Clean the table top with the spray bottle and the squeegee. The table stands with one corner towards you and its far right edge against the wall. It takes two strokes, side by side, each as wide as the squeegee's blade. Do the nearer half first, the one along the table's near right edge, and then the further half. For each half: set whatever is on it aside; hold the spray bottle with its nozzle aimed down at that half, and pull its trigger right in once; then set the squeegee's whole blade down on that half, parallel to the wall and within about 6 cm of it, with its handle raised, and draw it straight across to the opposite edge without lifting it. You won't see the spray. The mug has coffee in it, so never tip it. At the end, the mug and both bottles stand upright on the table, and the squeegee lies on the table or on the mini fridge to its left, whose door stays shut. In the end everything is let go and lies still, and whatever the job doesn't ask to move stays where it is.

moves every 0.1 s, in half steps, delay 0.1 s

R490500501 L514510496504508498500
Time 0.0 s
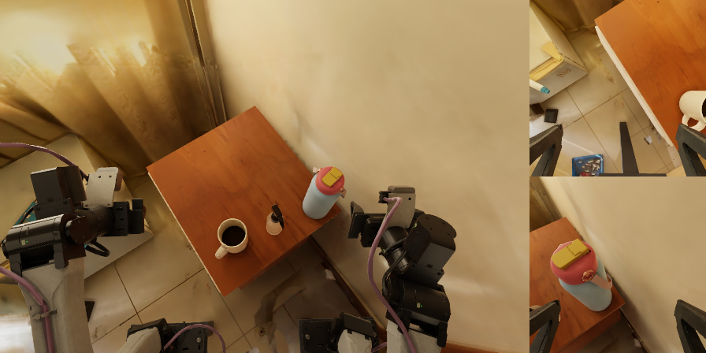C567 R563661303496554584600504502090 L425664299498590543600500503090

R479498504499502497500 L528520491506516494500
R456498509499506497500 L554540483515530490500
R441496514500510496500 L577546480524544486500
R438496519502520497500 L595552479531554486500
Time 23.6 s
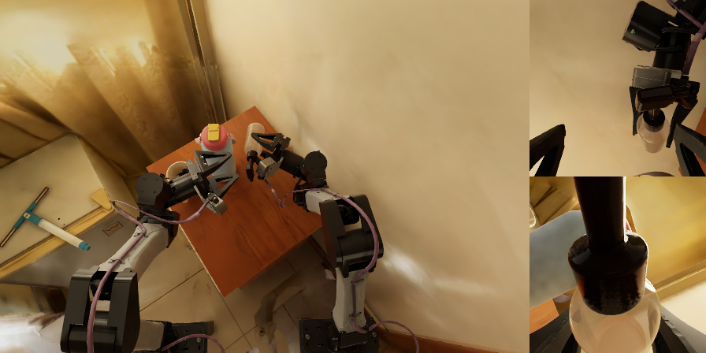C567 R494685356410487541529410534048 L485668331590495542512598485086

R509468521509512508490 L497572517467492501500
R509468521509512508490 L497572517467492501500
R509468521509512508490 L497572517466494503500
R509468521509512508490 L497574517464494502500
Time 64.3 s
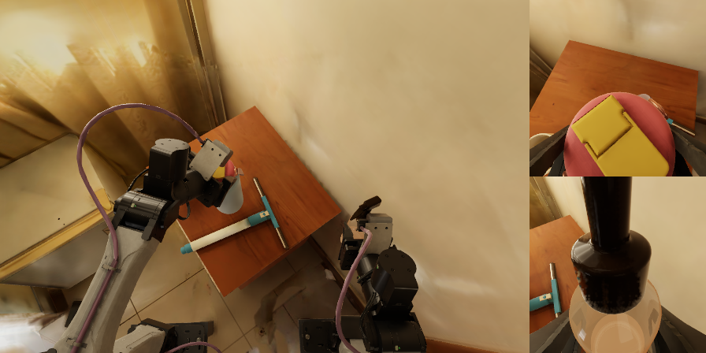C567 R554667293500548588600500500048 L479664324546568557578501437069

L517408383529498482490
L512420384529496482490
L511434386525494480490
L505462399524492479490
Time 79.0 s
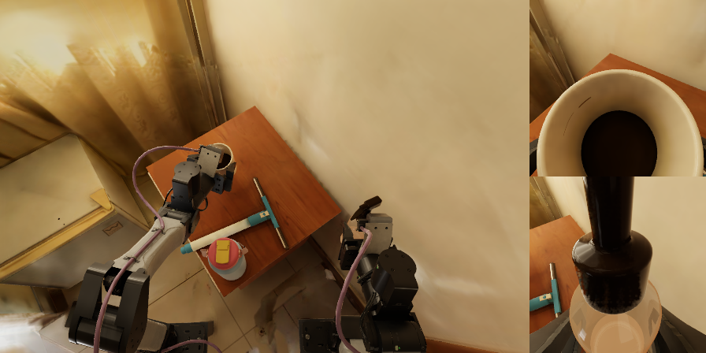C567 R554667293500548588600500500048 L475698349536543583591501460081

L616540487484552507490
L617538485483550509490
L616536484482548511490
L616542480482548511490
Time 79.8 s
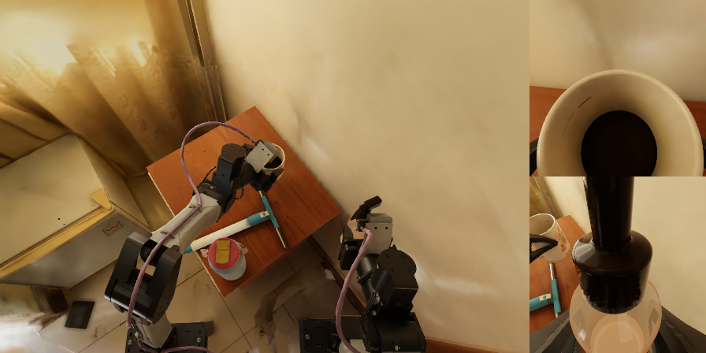C567 R554667293500548588600500500048 L512699349567548557564502423081

L605572462482560508490
L583590460482552508490
L563604460483544506490
L531604463483530506490
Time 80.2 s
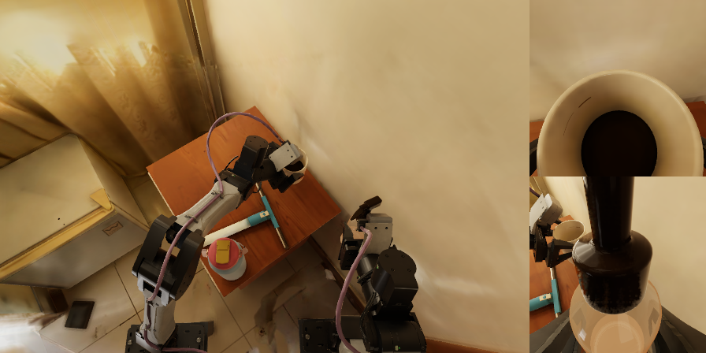C567 R554667293500548588600500500048 L528705348577550539544502410081

L514594469483520506490
L501590470482514508490
L495594469482510508490
L491598464478508510490
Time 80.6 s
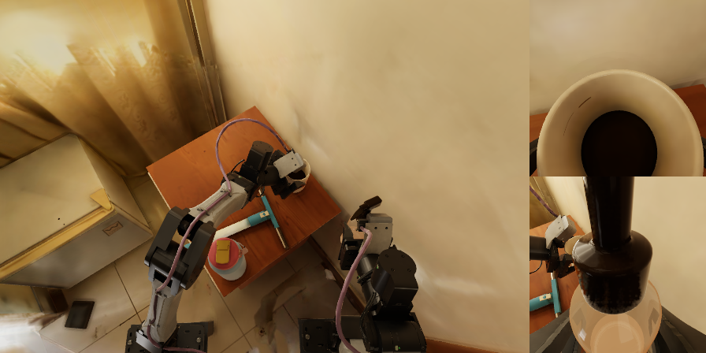C567 R554667293500548588600500500048 L530715346578554532539499408081

L485604459474508513490
L485590459474506513514
L483590458474506513510
L483590458474506513509
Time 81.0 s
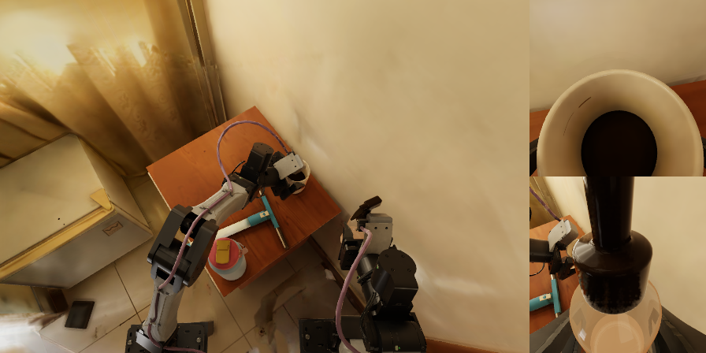C567 R554667293500548588600500500048 L530718346578554532538500408085

L480594454470506515500
L480598451468506516500
L478600450468506516500
R487498518502492497490 L467586446468506516500
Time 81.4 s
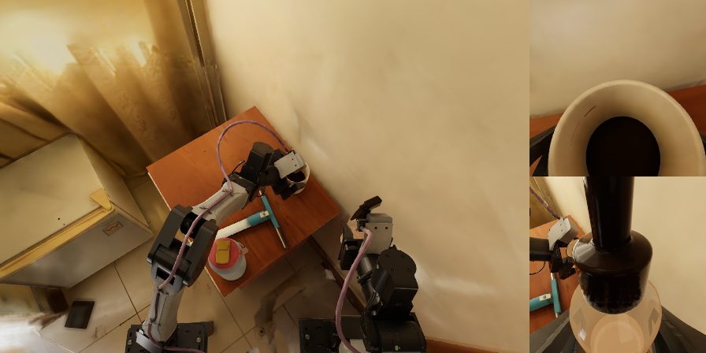C567 R554667293500548588600500500048 L530717347578553533538501408089

R475496534507486492490 L454572443468506516500
R451490573515474486490 L436552440469506517500
R430484605524464479490 L423528437472508516500
R416480629534458473490 L394494452486512515500
R410470642543458470490 L375478464501516514500
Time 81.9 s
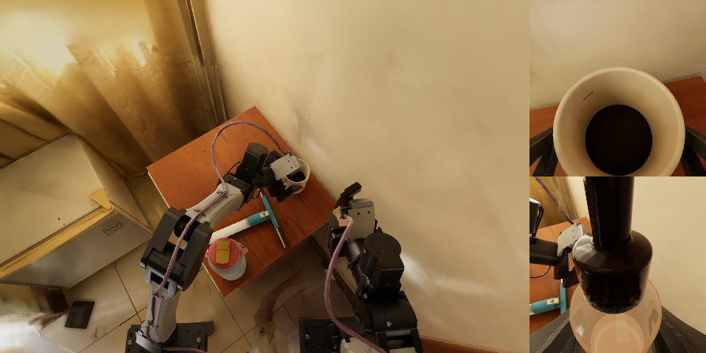C567 R546668304488546588599495516048 L526713345578553532537502407089

R406458642555460469490 L362484478516524516500
R402446640564460470490 L363494490529530517500
R404442629569466473490 L371506492537536517500
R406438621572468475490 L380516488538538518500
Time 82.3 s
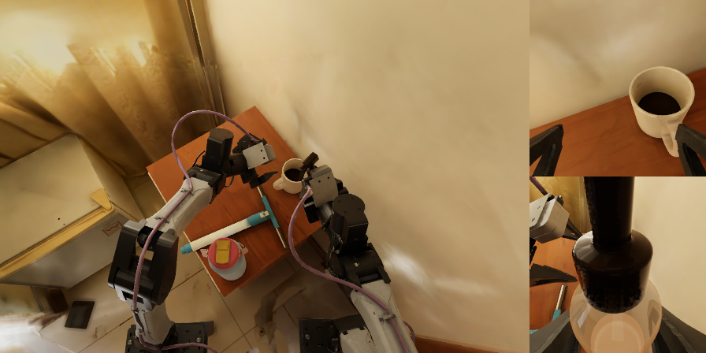C567 R533672323477539589592479533048 L508698350579546540533523409089

R402438617575470479490 L384512486542540515500
R399434615578470481490 L386500485546538513500
R390424621582468483490 L387484488549534512500
R384412624585464485490 L388468493554530511500
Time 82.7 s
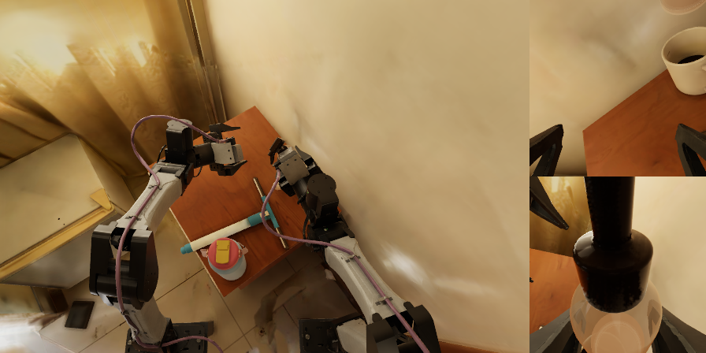C567 R518675342466521592582459540048 L488690357581537546520556419089

R382408623588460484490 L398460496557528510500
R381418618587456481490 L404458498558524511500
R383432606586458479490 L419468497557526510495
R385448595585458478490 L429476496555530509495
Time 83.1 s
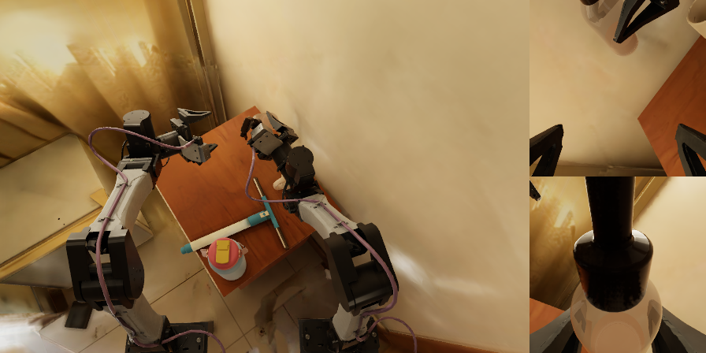C567 R499671369448491585569437536048 L467676363583522552507587451089

R396462579579464476490 L445486498553536508500
R405472565573468478490 L455506502547538507500
R420482551566474478490 L478542506529538505500
R428490541558478480490 L493564508513534501500
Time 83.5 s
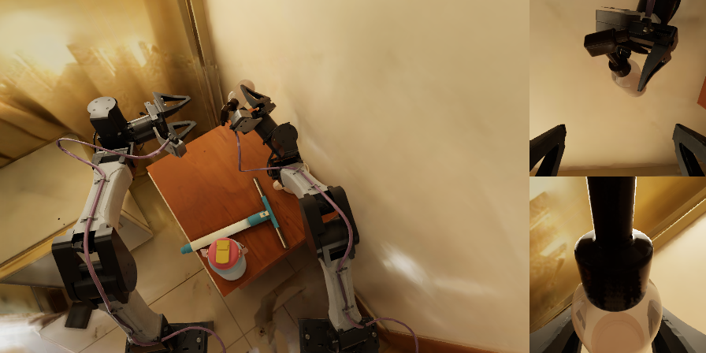C567 R483667386432468566556420519048 L457660365588508547495600494085

R442502531545484482490 L516572509498526499500
R453510526535488483490 L529574510487520495500
R464518518521490487490 L523576509478512494500
R469524517511494488490 L517580507469510494500
